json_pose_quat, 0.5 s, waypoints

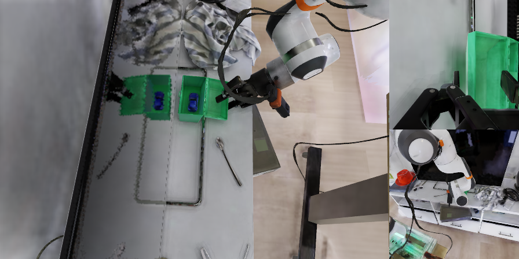R 573 -179 47, 73 40 -55, 57 8 82, 55. Camera 576 217 828, 8 -34 -94, -97 -23 1
{"arm": {"position": [0.573, -0.179, 0.047], "rotation": [0.197, 0.525, 0.707, 0.430], "gripper": 0.055}}

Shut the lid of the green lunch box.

{"arm": {"position": [0.585, -0.177, 0.040], "rotation": [0.196, 0.521, 0.709, 0.433]}}
